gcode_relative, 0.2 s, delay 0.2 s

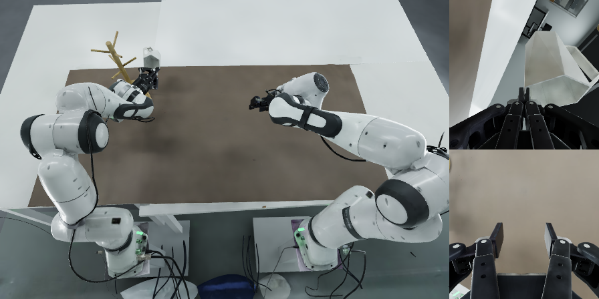R 471 -166 204, 32 48 -82, 8 -87 -48, 50. L 753 290 151, 88 -46 -11, 31 39 86, 3. Camera -183 -6 1118, 45 -2 -89, -3 -100 0

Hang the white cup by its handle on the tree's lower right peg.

T1 G91 G1 X0.0 Y0.0 Z0.0 A0.0 B0.0 C0.0 S49.7
T2 G91 G1 X0.5 Y0.2 Z-0.5 A-0.2 B0.1 C0.1 S0.0
